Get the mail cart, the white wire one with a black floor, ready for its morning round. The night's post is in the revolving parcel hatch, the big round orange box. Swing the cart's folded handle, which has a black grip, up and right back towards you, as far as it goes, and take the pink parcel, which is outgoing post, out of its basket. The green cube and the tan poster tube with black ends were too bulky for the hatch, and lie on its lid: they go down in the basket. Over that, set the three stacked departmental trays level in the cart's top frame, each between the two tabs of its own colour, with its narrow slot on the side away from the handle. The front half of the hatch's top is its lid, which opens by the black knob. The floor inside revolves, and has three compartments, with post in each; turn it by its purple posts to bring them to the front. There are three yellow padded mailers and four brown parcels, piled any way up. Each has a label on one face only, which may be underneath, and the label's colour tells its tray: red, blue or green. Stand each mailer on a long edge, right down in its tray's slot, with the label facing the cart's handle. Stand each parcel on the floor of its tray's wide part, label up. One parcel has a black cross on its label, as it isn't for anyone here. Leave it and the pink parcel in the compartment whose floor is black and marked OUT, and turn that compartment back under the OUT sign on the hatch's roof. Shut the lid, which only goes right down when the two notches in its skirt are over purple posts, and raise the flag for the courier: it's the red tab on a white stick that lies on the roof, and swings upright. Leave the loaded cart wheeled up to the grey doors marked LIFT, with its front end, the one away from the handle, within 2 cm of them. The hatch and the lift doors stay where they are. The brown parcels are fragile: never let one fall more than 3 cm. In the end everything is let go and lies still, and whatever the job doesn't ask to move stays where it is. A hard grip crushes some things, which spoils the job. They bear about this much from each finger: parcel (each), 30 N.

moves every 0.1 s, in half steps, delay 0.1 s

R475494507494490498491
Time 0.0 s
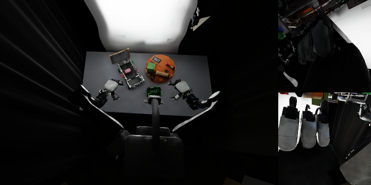C572 R574771346423564503521529407095 L468774346585551488526479594095

R453486517491480496491
R431476529490472493482
R422468538493472491485
R420466544496474485478
R416468542497476481484
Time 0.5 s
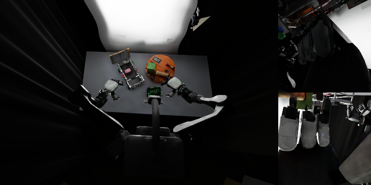C572 R558769348429568480543519412076 L468774346585551488526479594095

R410468542501480477477
R398468539503482473483
R381464538508482466487
R365462535514482458494
R358460530517486451500
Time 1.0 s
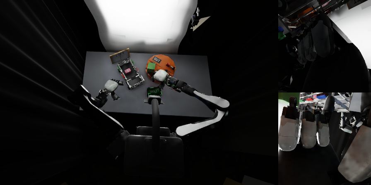C572 R539763359455585473560506420049 L468774346585551488526479594095

R354462524522490444500
R358464521529498447500
R361470514530504452500
R380482511531514459500
R392490508530522465500
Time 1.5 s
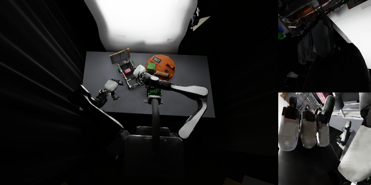C572 R512755367498600495558497419048 L468774346585551488526479594095

R424512500519518476500
R450534496510512487500
R478532495501506494500
R498518499
R502504501
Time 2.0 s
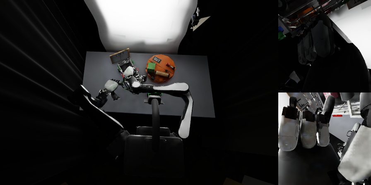C572 R499758368513599507549500413048 L468774346585551488526479594095

hold
R504500502
R503500503
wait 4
R494502515
R487506529
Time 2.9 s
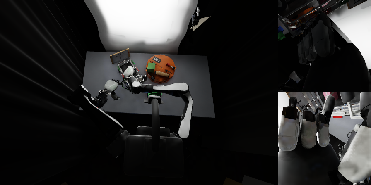C572 R499758369514599507548500412048 L468774346585551488526479594095

R486518533
R481528529
R486542513
R493552501
R498548495
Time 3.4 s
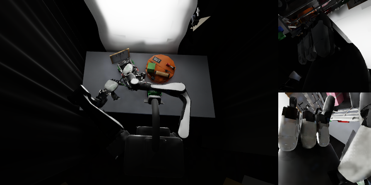C572 R497763376514599508547501412048 L468774346585551488526479594095

R498540495
R497522497
R497510497
R497504497499498502463
R499502497499498502463
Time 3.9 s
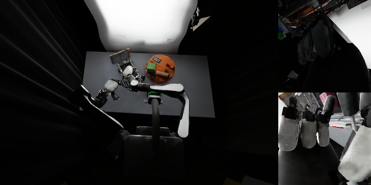C572 R497768375514599507548500412042 L468774346585551488526479594095

R501502498500500500476
R498502499500500500488
R500502500500500500488
R502500501500500500488
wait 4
R502476494
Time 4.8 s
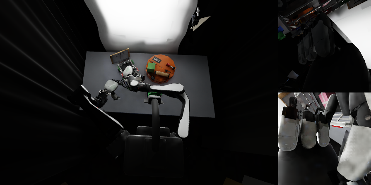C572 R496769375514599507548500412025 L468774346585551488526479594095

R505452489
R510434472
R519428460
R532442446
R500500500
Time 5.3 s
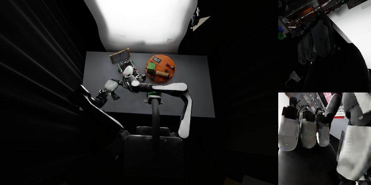C572 R498758369513599507549500413010 L468774346585551488526479594095

R500500500
R503498497
R502490490
R500492500
R501494503
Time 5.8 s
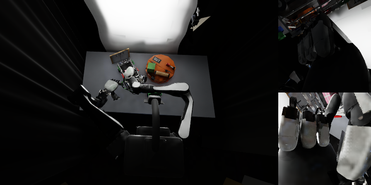C572 R499757367514599507548499412010 L468774346585551488526479594095

R501496503
R502496501
hold
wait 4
R500500500500500500540
R500500500500500500540
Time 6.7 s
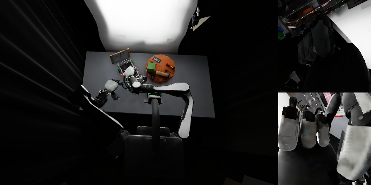C572 R500757368514599507548500412013 L468774346585551488526479594095

R500500500500500500536
R500500500500500500525
R500500500500500500517
R500500500500500500511
R498500499500500500508
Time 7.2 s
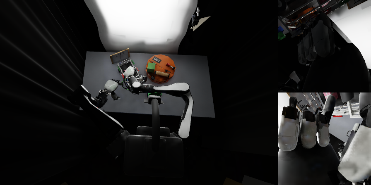C572 R500757368514599507548500412046 L468774346585551488526479594095

R500500500500500500506
R500500500500500500505
R498500499500500500505
R500500500500500500505
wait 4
R500480500 L504480515493512506494
R499460502 L509460530486524513494
R525458502492506509500 L504450545487522520491
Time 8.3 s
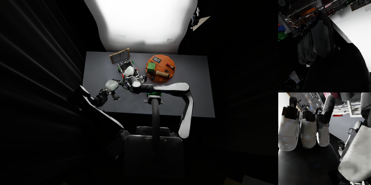C572 R499755367514599506548499413049 L470773346584551480531484594093

R553470503483514519500 L496454550487516525493
R602488507470526529500 L499470552485506524489
R634498512463532536500 L503480558488500523492
R648500516462536538500 L515492572487490525484
R649498519464536537500 L521500588489484530487
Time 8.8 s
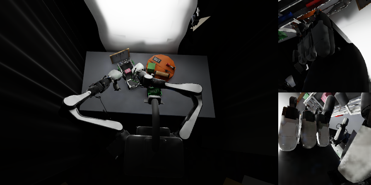C572 R514751366492598482538487408049 L473764359573560468539502592079

R626498515469532530500 L535506596486476538485
R607498516474528526500 L542510599484470543490
R565498515487518514500 L537516596493464556494
R530498511498510506500 L541516587495456557500
R507498505 L536518568503454558500
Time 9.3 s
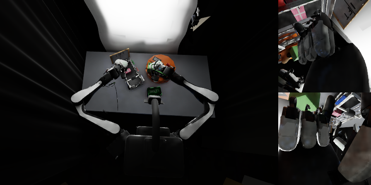C572 R538752368468589466523472407049 L478765382557579479508521598061

L537518551509454556500
L532522538514454554500
L530528532518452549500
L521538518513468536500
L516544509508482523500
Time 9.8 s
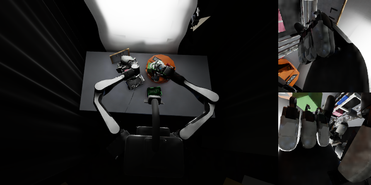C572 R538751368468589467523473406049 L482770394522597505461505592061

L509528504502492510500
L502510501
hold
hold
hold
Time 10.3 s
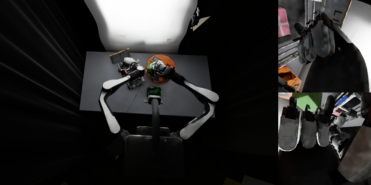C572 R538751368468589467523473406049 L484775394515599507455501589061

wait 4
L494498508501496498500
L489498515501494498500
L492512514
L497528507
L506536501
L506540496
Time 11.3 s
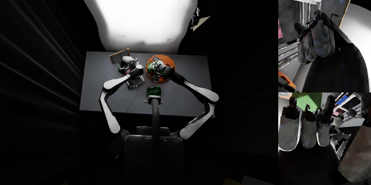C572 R538751368468589467523473406049 L482777397516598509452499588061

L503532497
L503526497
L503514499
L503508499
L503504499500500500460
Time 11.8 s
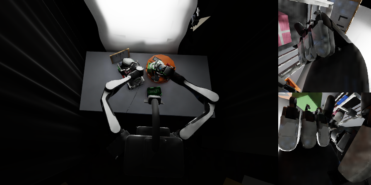C572 R538751368468589467523473406049 L482782397516598508452500588061

L501504498499500502460
L501504498499500502468
L503504497500500500486
L501504498500500500486
L499502497500500500486
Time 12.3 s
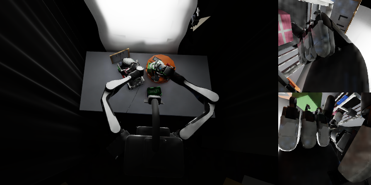C572 R538751368468589467523473406049 L482782397515598509452500588033

hold
hold
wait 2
L500486500
L500470500
L499440502
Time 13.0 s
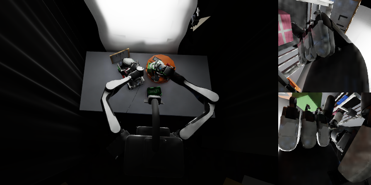C572 R538751368468589467523473406049 L482782396515599508452500588033

L498416506
L488398503503500499490
L477398497
L444424478503502499490
L414448461503504499490
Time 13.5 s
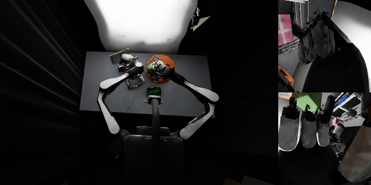C572 R538751368468589467523473406049 L480763395515599507454500589033

L381480442502504501490
L365498435503504499490
L361514433503506499490
L365522435504506500490
L392538447504500500490
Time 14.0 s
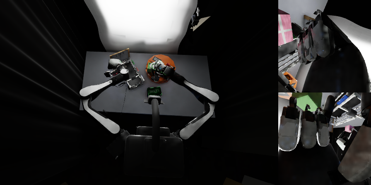C572 R538751368468589467523473406049 L455763381517598508460500591033

L415552459
L453566478501496503490
L478576490499494502490
L498568499
L504556502
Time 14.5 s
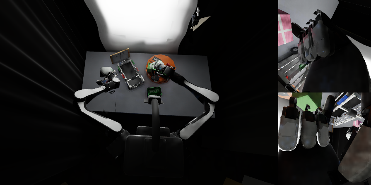C572 R538751368468589467523473406049 L440778373517598510455498589033

L505528504
L503508503
L505498504
L502494505
L502496505
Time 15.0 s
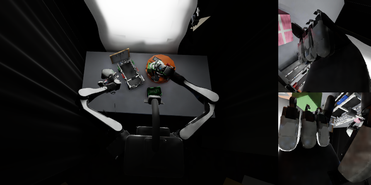C572 R538751368468589467523473406049 L440784373517598509456499590033

L500496504
L500496504
L501496503
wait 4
L499510502
L497520503
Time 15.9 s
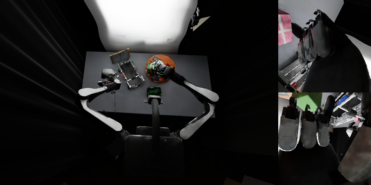C572 R538751368468589467523473406049 L441784373517598510456499590033

L497526501
L502528496
L503518497
L503510499
L500504500500500500528
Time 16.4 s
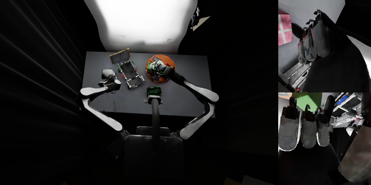C572 R538751368468589467523473406049 L440788374517598510456498590033

L500502500500500500528
L501504498499500502520
L501504498500500500513
L501504498500500500508
L499502497500500500506
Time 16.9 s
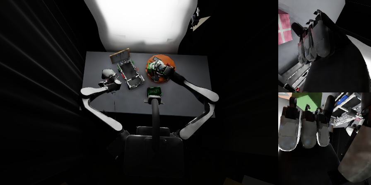C572 R538751368468589467523473406049 L440788374516598511456498590050

L501500498500500500505
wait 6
R478504506500494496500 L500482500
R455506513499488491500 L500462500
R412510523498478484500 L500446500
R381512527498470480500 L497438501
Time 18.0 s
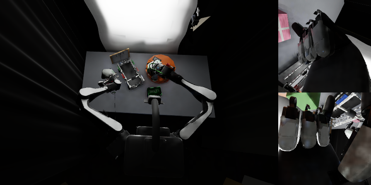C572 R534752370474590465526471408049 L440784374516598510456498590052

R361510529499466478500 L496460498
R355510529499466478500 L498484499
R374512524499472482500
R392514519498478484500
R426526505498488490500
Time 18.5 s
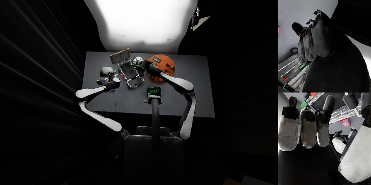C572 R507755377500592461543465417049 L440777374516598511455497589052

R455538498498496495500
R485532495
R499518497
R502504501
R503500503
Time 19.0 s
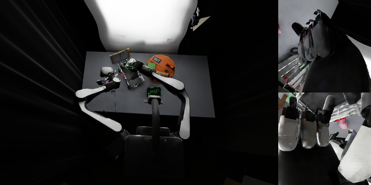C572 R499760377505592460545462419049 L440777374516598511455497589052

hold
R503500503
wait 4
R484502502
R470504504
R469520495
R472532488
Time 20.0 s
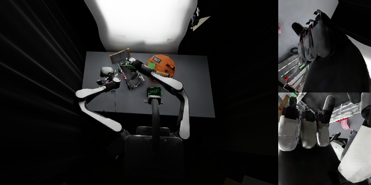C572 R498760379505592460544463418049 L440777374516598511455497589052

R489546480
R502552479
R506544481
R508534486
R505518493
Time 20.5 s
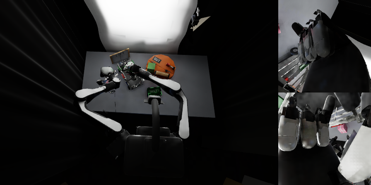C572 R496769375505592460544462419049 L440777374516598511455497589052

R503508497
R501502498500500500460
R501500498500500500460
R501502498500500500470
R499502497500498500486
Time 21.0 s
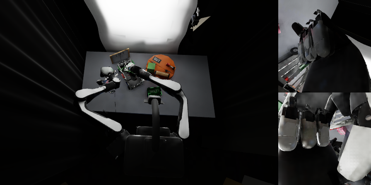C572 R496771375505592460544462419026 L440777374516598511455497589052

R499502497500498500486
R499502497500500500486
hold
hold
hold
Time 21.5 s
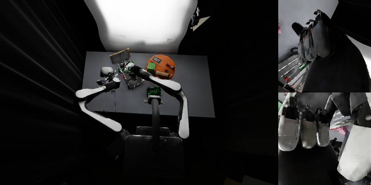C572 R496771375505592460544462419026 L440777374516598511455497589052

hold
R500490500518500510490
R500478500533500519490
R506464492544496525490
R512454488547494527490
R519450476541494522490
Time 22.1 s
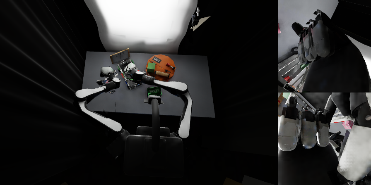C572 R496767375492598483545488412026 L440777374516598511455497589052

R525448463530494515490
R531456453518498508490
R536466448509498504490
R537480444
R538492442
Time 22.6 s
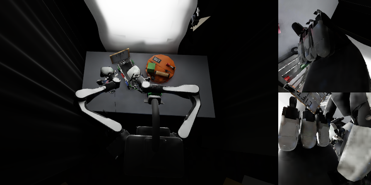C572 R500756366481598503548512413026 L440777374516598511455497589052

R538508442
R537520444501502498490
R535536450
R531548454
R523552466
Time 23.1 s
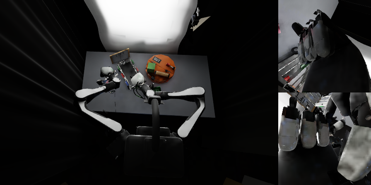C572 R507759353481598505548514413026 L440777374516598511455497589052

R518548477
R510526491
R508510497
R507508499
R507508499
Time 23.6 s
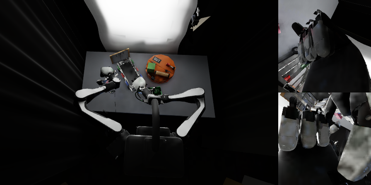C572 R509765349480598505548514414026 L440777374516598511455497589052

R507508499
R507508499
R505506498
R505506498
R505506498
R503506497
R503506497498500499533
R503504497497500501533
R503504497497500501525
R493486510506498502515
R492486509506498502510
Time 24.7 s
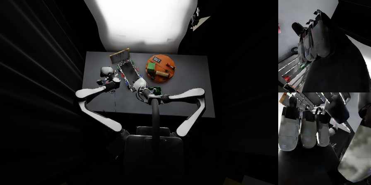C572 R511769348482598501548509413044 L440777374516598511455497589052

R491488505504498502507
R495492502504500502506
R497496503502500501505
R497500501500500500505
R500500500500500500505
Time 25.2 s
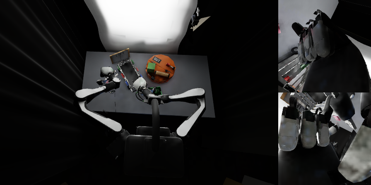C572 R511767349481598503548512413048 L440777374516598511455497589052

R498500499500500500505
R500500500500500500505
R498500499500500500505
R502474496500500500505
R502450494
R503430493 L524488506499506497509
R507422494 L545476511499510497509
R541446470501488494500 L585458519501518494519
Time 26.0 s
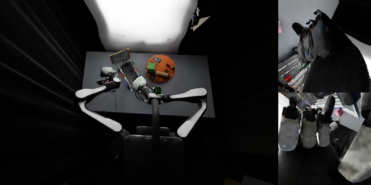C572 R510758347482598502549511413049 L442776374516598510457498590054

R573470447502476486500 L614450523499524491517
R600494425499472482500 L635442526501526487526
R608500422499470482500 L639440525501526487521
R599504432497476481500 L639442525500526489518
R590502443498482484500 L641446526500528489513
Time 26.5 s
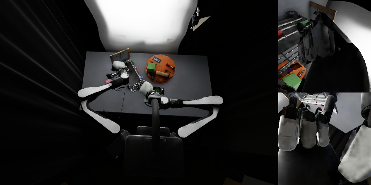C572 R527753334495600501569504428049 L468763380523597505476500597077

R555500469499492493500 L646454526500528489509
R527500488 L646458526499528491506
R511500500 L651464524499528491505
R504502500 L655468525501528492500
L649474523501528494500
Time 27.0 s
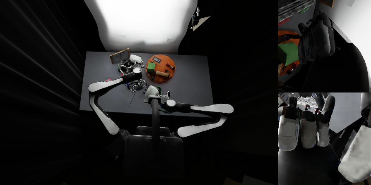C572 R535753328500600500573500432049 L501752386530595499499501600085

R504502500 L645476521501526494500
L624482516501522494500
L605488515502518494500
L567512511502512496500
L535530511
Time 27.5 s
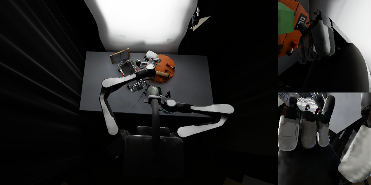C572 R536753328500600500573500432049 L530748391534594494518500598085

L510524507
L499514502
hold
hold
hold
